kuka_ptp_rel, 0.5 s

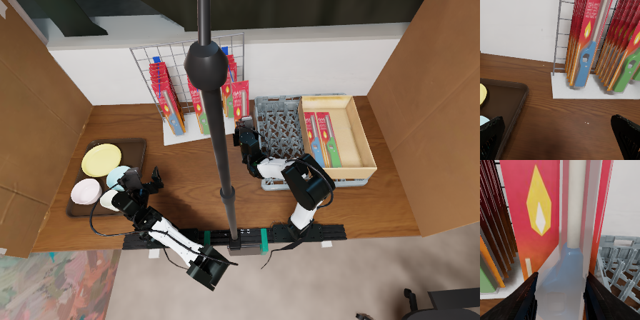R joints 37 95 43 43 30 4, 421 -48 212, 99 10 -13, 11 -99 1, 37. L joints 53 20 8 -1 50 2, 223 337 200, 99 6 -13, 7 -99 12, 91. Camera -186 -19 976, 49 -1 -87, -4 -100 -1

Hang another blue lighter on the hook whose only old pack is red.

R: PTP_REL {A1 0.07, A2 9.41, A3 1.44, A4 13.38, A5 -0.17, A6 -2.08}
R: GRIP(0.0)
